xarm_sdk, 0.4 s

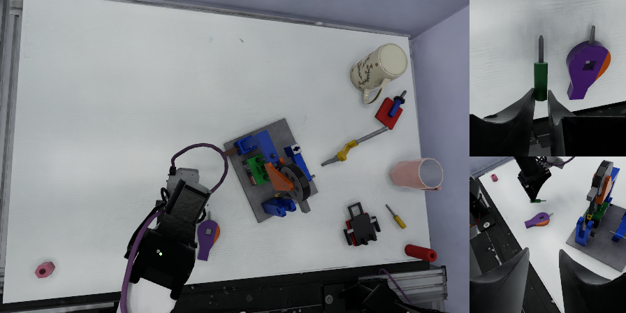R 94 -156 321, 50 84 -21, 83 -54 -14, 31. L 208 171 63, 14 -18 -97, -11 -98 16, 13. Camera 297 199 700, 12 -23 -97, -2 -97 23
right.set_servo_cartesian([94.1, -155.6, 320.8, -145.8, -75.2, 23.8])
right.set_gripper_position(317)
left.set_servo_cartesian([207.5, 171.2, 63.1, 170.5, -9.2, -4.6])
left.set_gripper_position(135)

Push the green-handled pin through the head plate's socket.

right.set_servo_cartesian([94.1, -155.6, 320.9, -145.7, -75.3, 23.7])
right.set_gripper_position(325)
left.set_servo_cartesian([248.9, 124.1, 86.5, 154.9, -16.4, -20.7])
left.set_gripper_position(0)
